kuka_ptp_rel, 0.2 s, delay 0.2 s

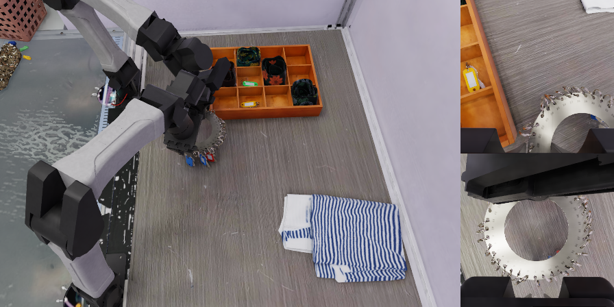R joints 58 107 91 -58 -4 -13, 201 14 108, 10 27 -96, 95 -32 1, 15. L joints -30 73 48 -31 0 -8, 249 154 86, 48 -29 -83, -40 -91 9, 27. Camera 291 -361 832, 3 45 -89, 100 -7 0

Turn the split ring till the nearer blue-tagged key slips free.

R: GRIP(15.0)
L: GRIP(0.0)
